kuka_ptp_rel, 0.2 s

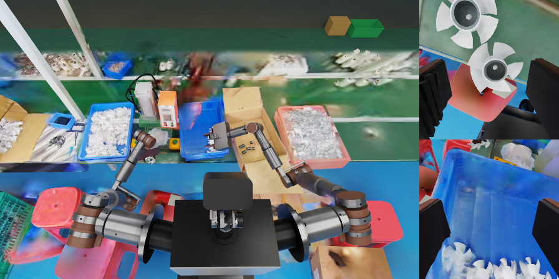R joints -53 90 77 -67 55 73 -82, 533 48 161, 10 81 -58, 95 10 30, 58. L joints -108 -81 107 -101 -12 111 -52, 490 396 42, 9 3 -100, 34 -94 0, 52. Camera -189 49 1273, 55 -1 -84, -1 -100 1

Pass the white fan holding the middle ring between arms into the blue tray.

R: GRIP(57.2)
L: PTP_REL {A1 -2.70, A2 1.25, A3 -1.21, A4 4.59, A5 -1.96, A6 -1.10, A7 1.94}
L: GRIP(51.9)
